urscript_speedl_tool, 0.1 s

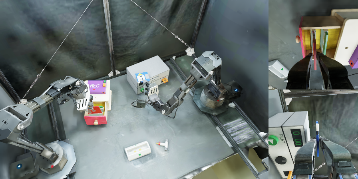R 59 924 759, -50 0 87, 1 -100 1, 4. L -219 932 592, 15 99 3, -7 -1 100, 5. Camera 1075, 0 80 61, 100 0 0

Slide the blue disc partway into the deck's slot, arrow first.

speedl(in_tool([-0.096, -0.007, -0.115, 0.01, 0.07, -0.01]), a=5) # right
rq_move(255) # right
speedl(in_tool([-0.002, 0.003, 0.007, 0.00, 0.12, 0.01]), a=5) # left
rq_move(255) # left
